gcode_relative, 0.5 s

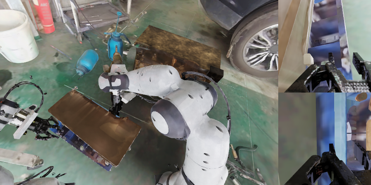R 395 7 104, -55 4 -84, -72 49 49, 40. L 296 322 108, -25 -78 -58, -77 52 -37, 40. Camera 3 0 920, 58 -16 -80, -9 -99 14

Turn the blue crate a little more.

T1 G91 G1 X-1.4 Y0.7 Z-1.9 A0.0 B0.0 C0.0 S39.3
T2 G91 G1 X0.9 Y0.7 Z-1.5 A-0.1 B0.1 C-0.4 S39.8
